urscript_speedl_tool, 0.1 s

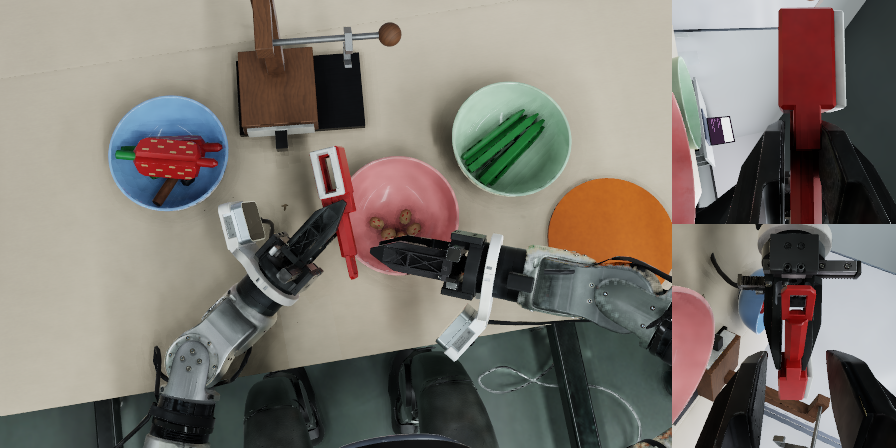R 49 680 108, -94 24 24, -30 -92 -24, 33. L 2 683 145, 66 -37 65, -28 -93 -25, 15. Camera 816, 0 98 19, 100 0 0

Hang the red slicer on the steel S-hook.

speedl(in_tool([0.004, 0.009, 0.067, 0.01, 0.09, -0.04]), a=5) # right
rq_move(149) # right
speedl(in_tool([0.000, 0.000, 0.000, 0.00, 0.00, 0.00]), a=5) # left
rq_move(255) # left
